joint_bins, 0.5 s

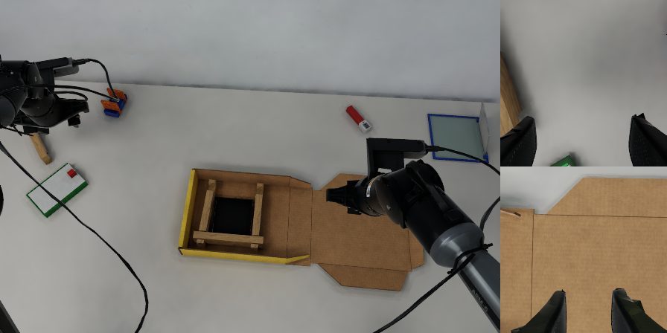R joints 21 83 -55 -9 46 25, 309 -205 145, 34 2 -94, 2 -100 -1, 25. L joints 10 118 -92 3 52 -11, 460 387 91, 24 12 -96, 32 -95 -4, 54. Camera 14 -31 821, 45 3 -89, 6 -100 0

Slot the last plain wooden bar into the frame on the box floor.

128 128 128 128 128 128 67 143 132 122 134 127 106 150
